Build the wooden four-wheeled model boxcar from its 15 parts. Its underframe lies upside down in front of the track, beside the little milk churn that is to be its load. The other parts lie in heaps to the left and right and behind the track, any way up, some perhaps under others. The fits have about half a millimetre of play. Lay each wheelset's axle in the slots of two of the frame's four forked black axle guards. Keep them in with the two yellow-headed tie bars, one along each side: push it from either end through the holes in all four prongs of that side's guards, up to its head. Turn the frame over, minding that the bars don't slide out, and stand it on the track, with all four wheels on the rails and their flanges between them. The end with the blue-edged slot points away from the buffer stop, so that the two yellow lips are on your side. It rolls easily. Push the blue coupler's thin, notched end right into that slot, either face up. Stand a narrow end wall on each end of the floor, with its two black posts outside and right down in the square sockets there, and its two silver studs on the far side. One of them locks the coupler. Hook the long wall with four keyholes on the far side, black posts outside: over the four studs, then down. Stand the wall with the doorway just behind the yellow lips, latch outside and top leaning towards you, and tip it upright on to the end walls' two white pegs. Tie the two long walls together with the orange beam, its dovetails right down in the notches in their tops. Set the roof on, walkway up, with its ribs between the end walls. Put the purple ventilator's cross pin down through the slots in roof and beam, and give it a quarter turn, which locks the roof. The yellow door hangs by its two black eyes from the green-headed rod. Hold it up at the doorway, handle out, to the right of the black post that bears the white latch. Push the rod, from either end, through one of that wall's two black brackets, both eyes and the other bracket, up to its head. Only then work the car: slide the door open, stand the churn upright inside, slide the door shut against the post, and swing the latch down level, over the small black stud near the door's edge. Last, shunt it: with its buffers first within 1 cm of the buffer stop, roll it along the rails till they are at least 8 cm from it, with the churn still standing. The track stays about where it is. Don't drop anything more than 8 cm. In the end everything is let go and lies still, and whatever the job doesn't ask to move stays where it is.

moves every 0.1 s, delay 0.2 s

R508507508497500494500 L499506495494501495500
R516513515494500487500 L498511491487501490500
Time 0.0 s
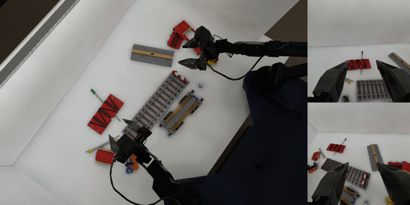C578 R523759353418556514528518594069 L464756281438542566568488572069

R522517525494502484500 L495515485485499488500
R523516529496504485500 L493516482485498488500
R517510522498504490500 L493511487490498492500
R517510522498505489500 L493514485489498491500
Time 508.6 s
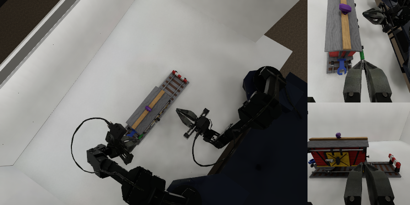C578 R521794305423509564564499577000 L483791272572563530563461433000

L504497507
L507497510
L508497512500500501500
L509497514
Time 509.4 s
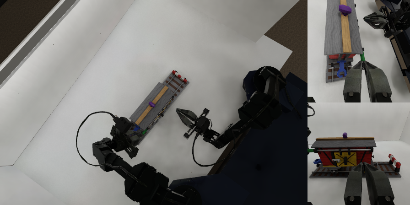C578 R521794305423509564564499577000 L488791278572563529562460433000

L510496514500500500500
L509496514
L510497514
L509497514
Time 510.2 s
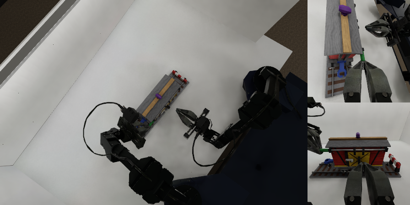C578 R521794305423509564564499577000 L494791287572563528562460432000

L503497507
L503497507
L503497507
L503497507
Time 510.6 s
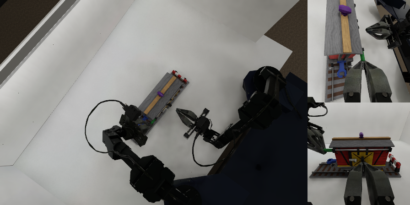C578 R521794305423509564564499577000 L495791288572563528562460432000

L503497507
L502497506
L501497504
L499497503
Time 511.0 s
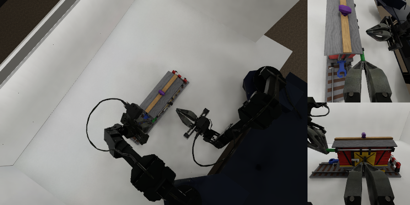C578 R521794305423509564564499577000 L497791290572563528562460432000

L499497502
L499497502
L499497502
L499497502
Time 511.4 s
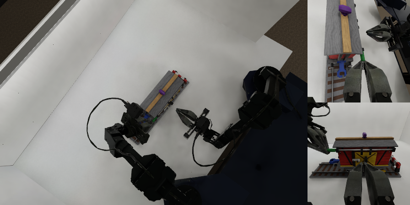C578 R521794305423509564564499577000 L497791290572563528562460433000

L499498502
L499499501
hold
hold
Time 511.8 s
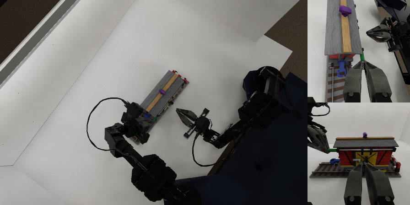C578 R521794305423509564564499577000 L497790291572563529562460433000

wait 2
R501503505 L500500501
R502505511 L500500501
R502506516 L501500502
R502507518 L502500502
R502508518 L502500502
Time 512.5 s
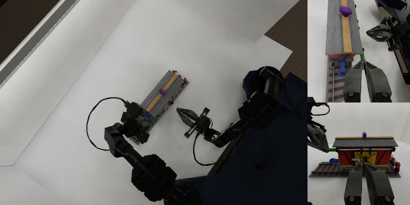C578 R522794306423509563563499578000 L497790291572564529562460433000

R502507516 L502500501
R502507514 L501500501
R501505510
R501505510
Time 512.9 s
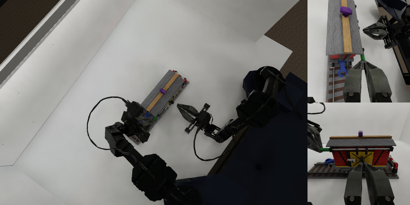C578 R522796311423509563563499578000 L497790292572564529562460433000

R502505510
R502506512
R502506512
R501505509
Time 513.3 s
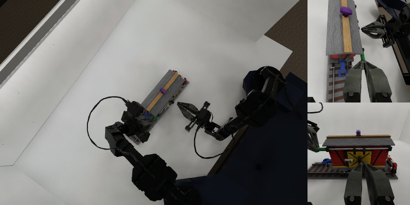C578 R523796312423509563563499578000 L497790292572564529562461433000

R501504507
R501503505
R501503504
R501503504
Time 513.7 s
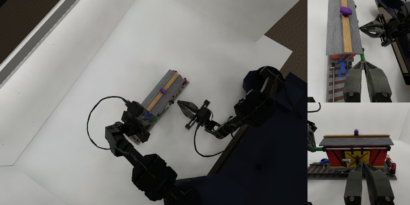C578 R523797314423509563563499578000 L497790292572564529562461433000

R500502504
R500501502
hold
hold
hold
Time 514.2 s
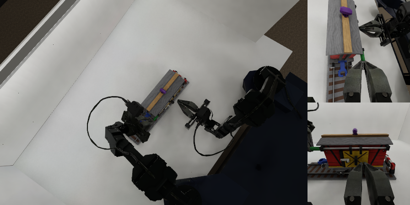C578 R523798315423509563564499577000 L497790292572564529562461433000

R498500502499499500500
R495500504
R495499504
R494498503
R494498503500499501500
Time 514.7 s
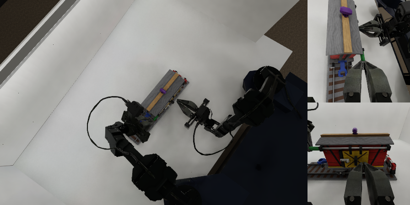C578 R522798316423510563563499578000 L497790292572564529562461433000

R495498502
R495499502
R494499502
R494498500
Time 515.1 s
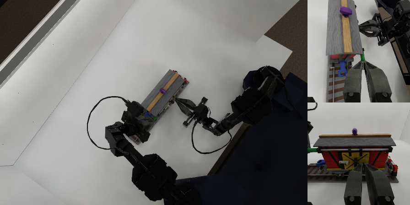C578 R520798317422509562563499578000 L497790292572564529562461433000

R495499498
R496499496
R496499495
R496498494
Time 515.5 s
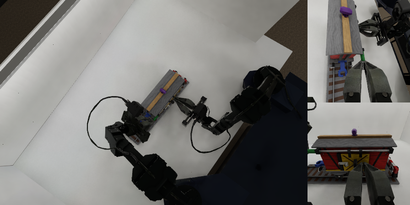C578 R520798318422509563563499578000 L497790292572564529562461433000

R496499494
R496499494
R496499495
R496499495
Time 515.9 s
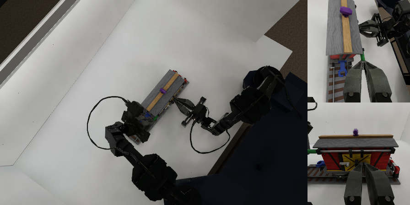C578 R519798317423509563563499578000 L497790292572564529562461433000

R497499495
R498498496
R498498496
R498499496
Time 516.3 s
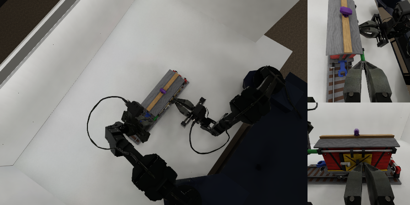C578 R519798317423509563563499578000 L497790292572564529562461433000

R498498496
R498498497
R499499497
R499499497
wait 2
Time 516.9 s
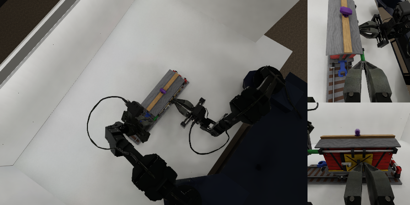C578 R518798316423509563563499578000 L497790292572564529562461433000

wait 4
R499500499
hold
R501500500
R502499501
R506499500
R509498498
R513497494
R514496494
